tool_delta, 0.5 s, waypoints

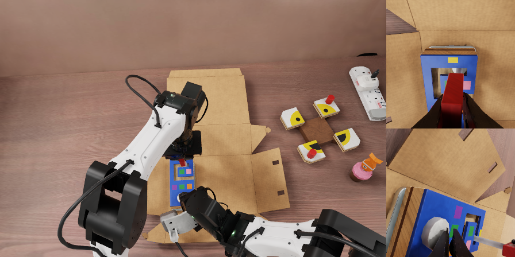R -38 837 258, -52 61 59, -28 -78 56, 0. L -41 798 357, -1 100 0, 100 1 3, 15. Camera 898, -1 87 49, 100 1 0

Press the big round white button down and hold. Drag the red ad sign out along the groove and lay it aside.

R499496501500500500500 L497471503501499499499
